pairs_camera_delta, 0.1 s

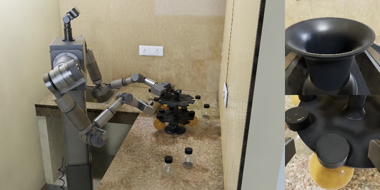R 89 109 1999, 73 31 60, 52 32 -80, 66. L 221 2 1990, 74 38 -56, -67 27 -70, 38. Camera 933, 0 -94 -34

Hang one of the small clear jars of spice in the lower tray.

R: position x=+2 y=-2 z=-3 rotation rx=+0.0 ry=+0.0 rz=-0.6 grip=+1 | L: position x=+0 y=+0 z=+0 rotation rx=+0.0 ry=-0.1 rz=+0.0 grip=-3
